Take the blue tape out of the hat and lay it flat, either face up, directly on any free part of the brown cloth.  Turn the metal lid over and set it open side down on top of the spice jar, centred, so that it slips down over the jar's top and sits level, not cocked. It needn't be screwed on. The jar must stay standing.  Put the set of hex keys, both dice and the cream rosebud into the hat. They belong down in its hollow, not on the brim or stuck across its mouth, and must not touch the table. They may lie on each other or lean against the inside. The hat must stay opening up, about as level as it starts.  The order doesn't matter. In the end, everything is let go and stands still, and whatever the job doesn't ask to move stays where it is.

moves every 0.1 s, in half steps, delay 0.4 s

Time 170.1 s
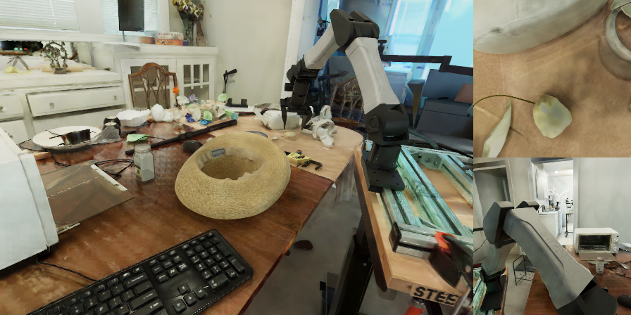C524 R562582514500592539600500500072

R499482504
R499482504
R499484504
R499488501
R500496500
hold
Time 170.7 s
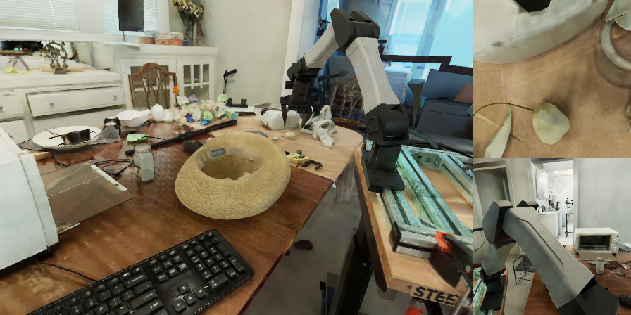C524 R563580515501591541600500499072

R500504497
R500504497
R500504497
hold
R500504497
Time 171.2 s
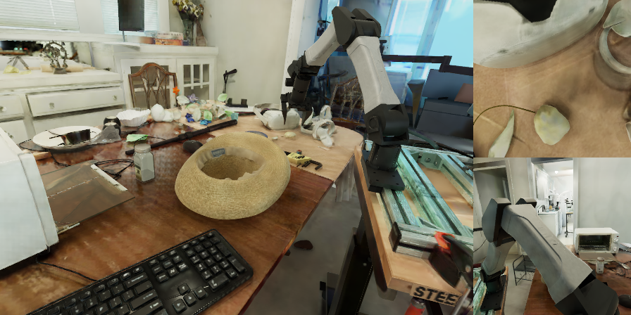C524 R562578516500590543600500499072

R500504497
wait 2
R500528511
R501550523
R500564530499502499500
R501568517494500497500
R500576506490500496500
R499570507491500498500
R499564510494500497500
R500560508
R500558506
R502556504
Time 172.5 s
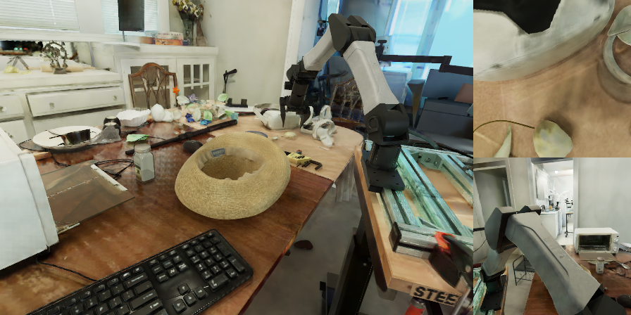C524 R562582521500590544600501498072

R502556504
R503556503
R503556503
R503550500494500497500
R503546497494500497500
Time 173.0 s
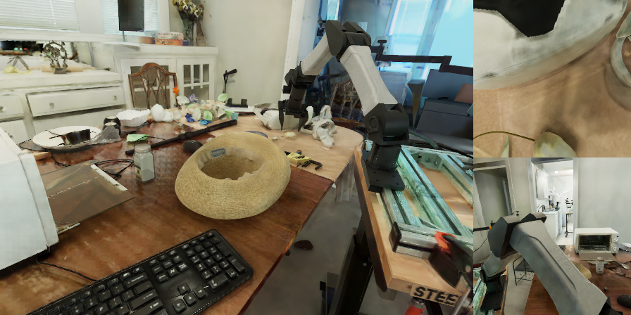C524 R561587523500590544600501498072

R503542497
R504540496
R503542494
R504542493494500497500
R504536490494500497500
